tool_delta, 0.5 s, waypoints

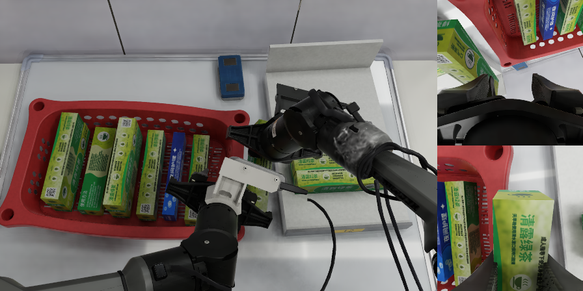R 78 714 331, -22 95 22, 96 25 -12, 26. L 5 674 255, 6 70 72, -93 -21 28, 55. Camera 868, 0 90 43, 100 0 0

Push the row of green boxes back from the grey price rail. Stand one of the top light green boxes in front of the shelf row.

R454547480501486429483 L539619515507518487501
